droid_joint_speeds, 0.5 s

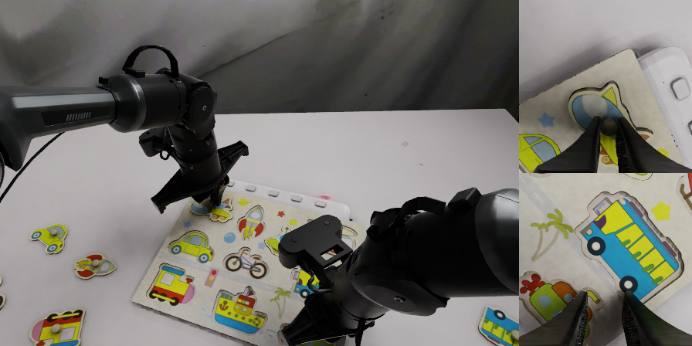R joints 44 93 -36 -22 22 34, 226 -114 28, 27 11 -96, 49 -87 4, 26. L joints -25 130 -100 4 57 -75, 409 61 50, 15 -2 -99, 65 -75 11, 11. Camera 6 -37 477, 74 3 -67, 1 -100 -3

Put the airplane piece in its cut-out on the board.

[0.00, 0.00, 0.00, 0.00, 0.00, 0.00, 0.74, 0.00, 0.01, -0.01, -0.01, 0.00, 0.00, 0.74]
